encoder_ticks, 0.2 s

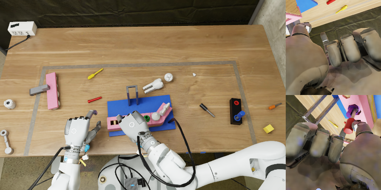R joints -4 -49 -115 -139 -80 -62 30, 401 54 127, 45 6 -89, -84 -32 -44, 16, tips -60 -152 225, -58 -178 226, -31 -146 129, -10 -149 126, 9 -156 117. L joints 77 64 36 -128 33 36 41, 438 176 109, 61 -28 -74, 79 26 55, 28, tips -51 146 218, -50 183 219, -20 149 122, 1 151 118, 20 157 110. Camera 107 0 1036, 42 -2 -91, -6 -100 0
2000,1487,745,463,1141,1348,2386,16,-60,-152,225,-58,-178,226,-31,-146,129,-10,-149,126,9,-156,117,2925,2773,2452,587,2426,2456,2516,28,-51,146,218,-50,183,219,-20,149,122,1,151,118,20,157,110

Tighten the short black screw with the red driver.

2001,1486,745,459,1133,1343,2397,0,-60,-152,225,-58,-177,226,-31,-146,129,-10,-149,126,9,-156,117,2925,2773,2452,587,2426,2456,2516,30,-51,147,218,-50,183,219,-20,149,122,1,151,118,20,157,110
